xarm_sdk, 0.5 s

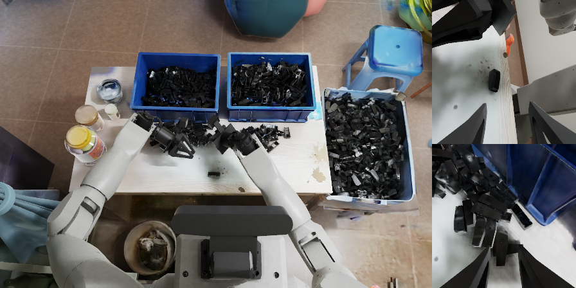R 598 46 51, 46 53 -71, 76 -65 0, 31. L 507 131 91, -45 -83 -34, -70 8 71, 45. Camera 59 13 1268, 38 2 -92, 1 -100 -2
right.set_servo_cartesian([598.0, 46.1, 50.8, -179.9, -44.9, 49.0])
right.set_gripper_position(290)
left.set_servo_cartesian([507.3, 131.5, 90.8, 115.6, -37.8, -44.7])
left.set_gripper_position(425)

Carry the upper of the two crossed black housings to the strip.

right.set_servo_cartesian([596.0, 49.3, 38.1, -179.7, -45.0, 50.1])
right.set_gripper_position(296)
left.set_gripper_position(434)
